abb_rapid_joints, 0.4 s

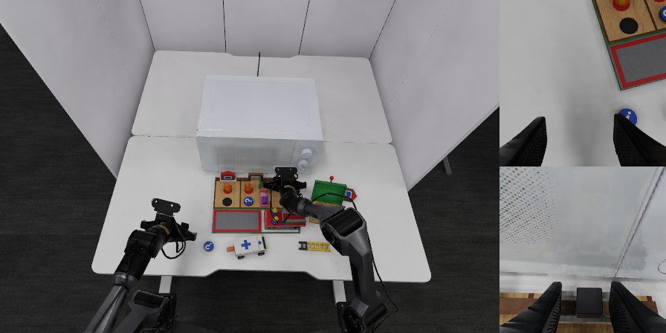R joints 32 126 -72 68 -27 -47, 496 -96 40, 79 3 -61, 3 -100 -1, 36. L joints -14 54 -35 0 45 2, 226 259 192, 52 -11 -85, -21 -98 0, 50. Camera -93 47 1073, 52 -1 -85, 2 -100 2
T_ROB_R: MoveAbsJ [32.1,126.5,-71.8,68.3,-26.9,-47.2], vmax, fine, tool0;
T_ROB_R: g_MoveTo 36.4;
T_ROB_L: MoveAbsJ [-13.5,54.2,-35.3,-0.4,44.5,1.7], vmax, fine, tool0;
T_ROB_L: g_MoveTo 50.1;

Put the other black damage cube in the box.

T_ROB_R: MoveAbsJ [32.0,126.5,-71.8,68.0,-26.9,-47.0], vmax, fine, tool0;
T_ROB_R: g_MoveTo 5.5;
T_ROB_L: g_MoveTo 49.7;
